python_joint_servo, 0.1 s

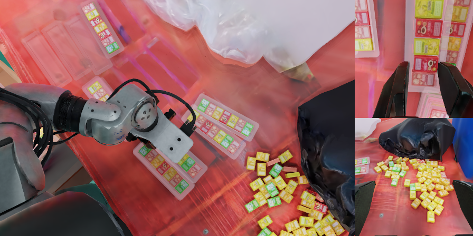R joints 46 -16 12 -47 4 1 6, 166 -139 171, 93 18 -32, 19 -98 2, 82. L joints -21 46 -31 -27 22 64 -65, 201 139 49, 9 -26 -96, -94 -33 0, 29. Camera 165 7 933, 10 17 -98, 87 -50 0
right.servo_j([0.800, -0.278, 0.207, -0.815, 0.063, 0.010, 0.096])
right.gripper.move(0.082)
left.servo_j([-0.361, 0.798, -0.549, -0.464, 0.392, 1.111, -1.138])
left.gripper.move(0.029)

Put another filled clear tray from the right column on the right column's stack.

left.servo_j([-0.285, 0.797, -0.630, -0.593, 0.450, 1.180, -1.105])
left.gripper.move(0.000)
